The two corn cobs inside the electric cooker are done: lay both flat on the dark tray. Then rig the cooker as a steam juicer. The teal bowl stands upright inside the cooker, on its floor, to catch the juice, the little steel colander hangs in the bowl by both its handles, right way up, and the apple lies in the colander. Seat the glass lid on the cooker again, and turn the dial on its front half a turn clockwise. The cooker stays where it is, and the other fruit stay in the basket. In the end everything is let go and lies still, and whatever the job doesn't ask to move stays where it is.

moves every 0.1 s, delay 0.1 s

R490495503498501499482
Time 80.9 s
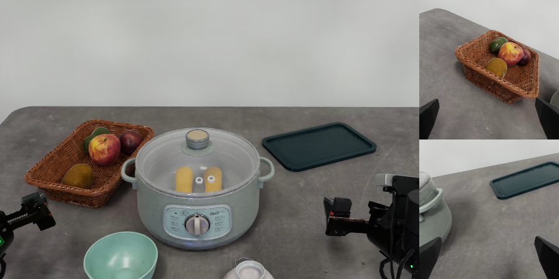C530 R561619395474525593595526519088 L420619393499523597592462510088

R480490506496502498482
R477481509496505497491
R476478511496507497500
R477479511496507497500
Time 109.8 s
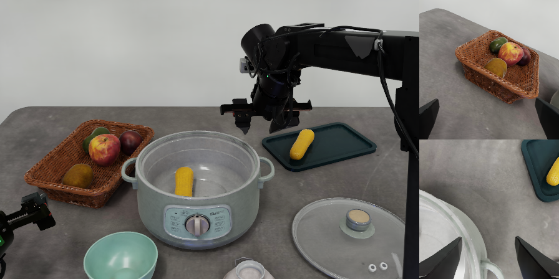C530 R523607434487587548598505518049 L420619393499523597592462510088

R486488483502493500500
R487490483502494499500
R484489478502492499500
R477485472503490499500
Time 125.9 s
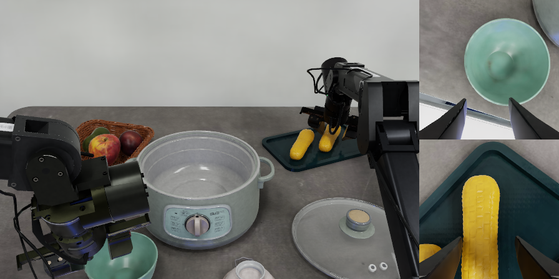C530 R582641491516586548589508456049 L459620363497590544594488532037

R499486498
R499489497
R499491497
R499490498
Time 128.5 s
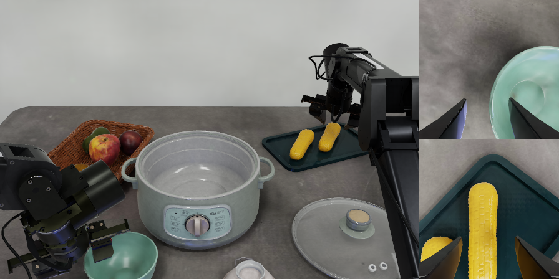C530 R581633490516586548590508456049 L450634373495590543593489534037

L504509502500501499463
L503504501500501499463
L503501500500501499479
L501502499499501500493
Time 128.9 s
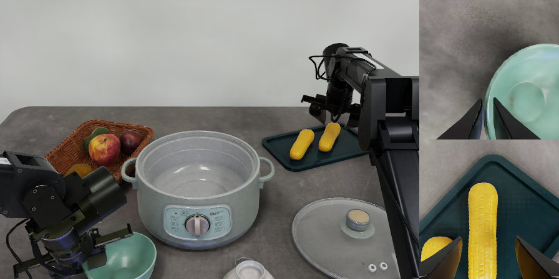C530 R581633490516586548590508456049 L451636374497590544593487534007

L500502498499501500494
L500502498499501500494
L500493498
L500483498
L499470498
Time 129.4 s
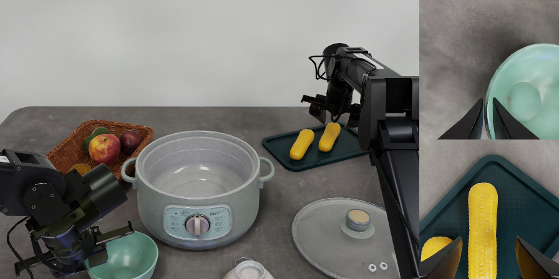C530 R581633490516586548590508456049 L451633374497590543594488533006

L500462499
L501465501
L499474500
L499487499
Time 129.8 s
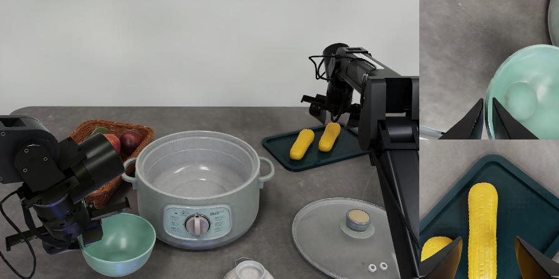C530 R581633490516586548590508456049 L450621374496590543594489533006

L501494500
L502497501
L503497502
L503496502
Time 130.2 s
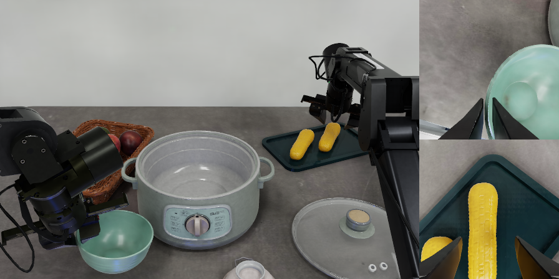C530 R581633490516586548590508456049 L450621373495591542594490533006

L503496502
L502497501
L501498501
hold
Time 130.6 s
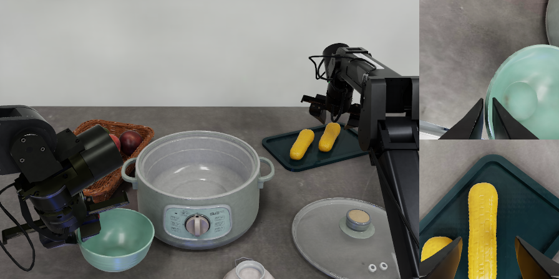C530 R581633490516586548590508456049 L450620374496590543594489532006

hold
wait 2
R499493489500500500518 L500488500500500499495
R498485478499500501518 L501476500501500498495
R494480473500500501509 L503470503500501498495
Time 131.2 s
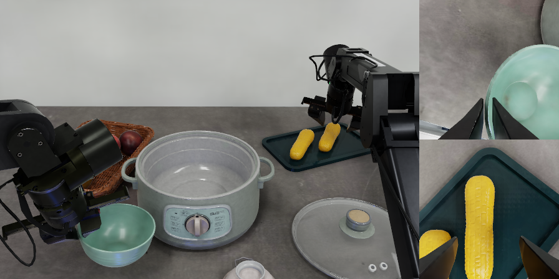C530 R581632485516587546590507456066 L451615374499590544593485532006

R489482471 L505470505499501499495
R486488468500500501500 L507471507
R491492480 L503482504499501500495
R492492481500501500500 L507487508
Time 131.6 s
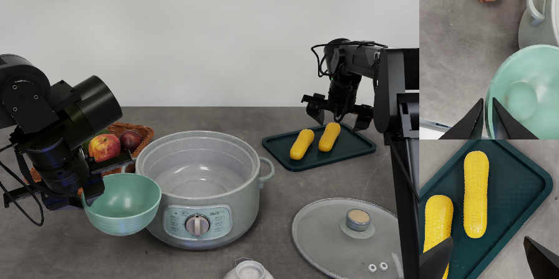C530 R577625474515587546590508457067 L454603377501589545593482533006

R489494473 L513485514
R485492467499500501500 L518481520500501500495
R489493479 L511487513
R490495479 L513492514
